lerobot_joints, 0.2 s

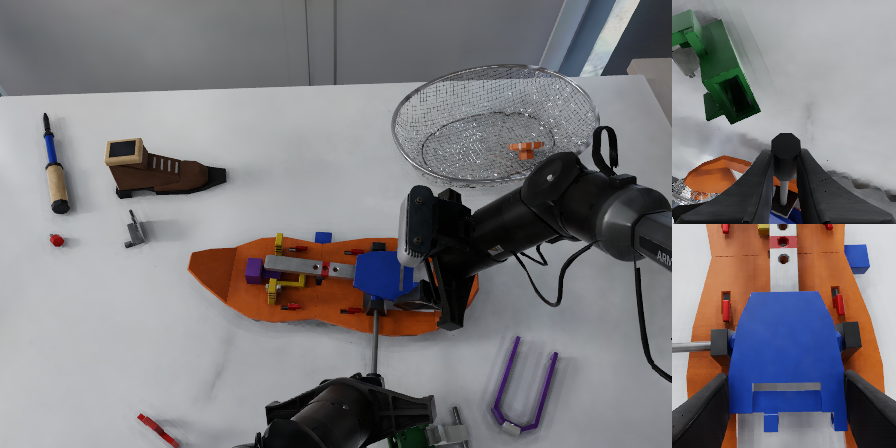R joints 12 119 -75 48 48 -104, 397 -102 62, 11 56 -82, 99 -14 4, 66. L joints -63 109 -53 86 15 35, 262 -48 54, 51 -37 -78, 11 92 -37, 15. Camera 83 -6 643, 56 -2 -83, -3 -100 0
{"right_j1.pos": 12.2, "right_j2.pos": 119.3, "right_j3.pos": -74.8, "right_j4.pos": 47.7, "right_j5.pos": 48.1, "right_j6.pos": -104.4, "right_grip.pos": 66, "left_j1.pos": -63.5, "left_j2.pos": 109.1, "left_j3.pos": -52.8, "left_j4.pos": 86.0, "left_j5.pos": 15.2, "left_j6.pos": 35.1, "left_grip.pos": 15}

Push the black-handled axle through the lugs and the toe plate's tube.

{"right_j1.pos": 12.8, "right_j2.pos": 119.5, "right_j3.pos": -75.1, "right_j4.pos": 46.9, "right_j5.pos": 50.1, "right_j6.pos": -104.1, "right_grip.pos": 25, "left_j1.pos": -60.9, "left_j2.pos": 109.9, "left_j3.pos": -54.7, "left_j4.pos": 84.8, "left_j5.pos": 14.1, "left_j6.pos": 36.8, "left_grip.pos": 0}
